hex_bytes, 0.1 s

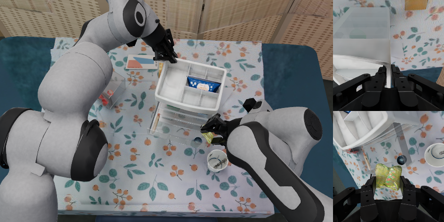R 142 869 328, -53 81 23, 66 57 -50, 41. L 31 891 619, 53 84 -14, 27 0 96, 8. Camera 1142, 1 91 42, 100 -1 0

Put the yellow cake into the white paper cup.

82687B8237DD7AE8CBFC6800800800800800800FE9
